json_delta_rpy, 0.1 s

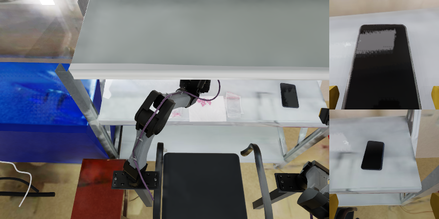R 191 -408 215, 82 0 -58, -2 -100 -3, 93. L 487 84 18, 85 -13 -50, -15 -99 1, 93. Camera -257 191 993, 50 4 -86, 2 -100 -3

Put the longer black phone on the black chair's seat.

{"left": {"position": {"x": 0.2, "y": 0.4, "z": -0.7}}}
